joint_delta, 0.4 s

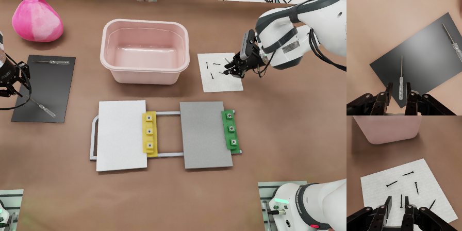R joints 15 23 -2 -129 75 150 -127, 546 -348 49, 16 51 -84, 96 -30 1, 25. L joints -32 -6 16 -154 1 149 -70, 399 419 118, 0 0 -100, 80 -60 1, 27. Camera 10 -9 859, 37 -11 -92, -4 -99 10

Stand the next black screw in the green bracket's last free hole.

R494518505511498507500499 L500500500500500500500501
